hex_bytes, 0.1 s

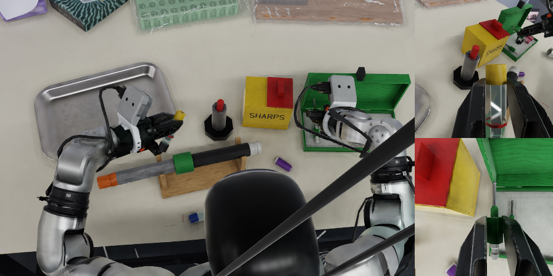R 232 818 511, -20 73 66, 98 21 6, 13. L -61 731 442, 78 34 52, 61 -30 -73, 18. Camera 908, 0 87 48, 100 0 0

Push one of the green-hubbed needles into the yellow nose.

85A7AE7E8877853827FFF8268038677EA848795FFF
